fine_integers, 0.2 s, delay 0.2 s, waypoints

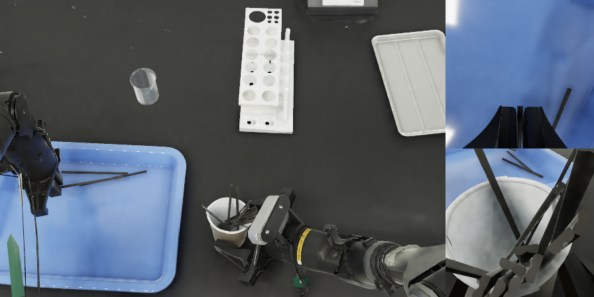R 311 22 44, 37 83 -41, 91 -41 -2, 54. L 374 321 58, 0 -1 -100, 98 20 0, 3. Camera 5 -3 862, 48 5 -87, 4 -100 -4
31138,2237,4402,-18771,-11930,-12061,5447,37383,32101,5823,19812,24337,-93,278

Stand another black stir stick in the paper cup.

31112,2207,4419,-18718,-11928,-12077,5360,38956,30158,7823,21685,21385,2121,0
